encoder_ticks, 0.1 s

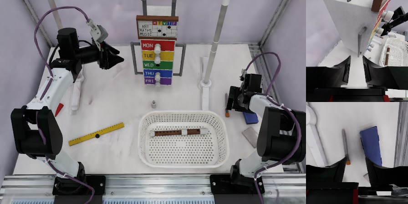R joints -10 89 44 -12 0 2, 329 -364 36, 53 -10 -84, -20 -98 -1, 64. L joints -3 93 77 -5 58 18, 433 145 282, 46 -87 -20, -89 -47 0, 38. Camera -175 0 944, 51 2 -86, 0 -100 -2
1937,3062,2553,1907,2052,2067,64,2012,3111,2928,1994,2704,2252,38

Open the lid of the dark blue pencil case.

1887,3012,2584,1887,2009,1988,64,2012,3111,2928,1994,2704,2252,38
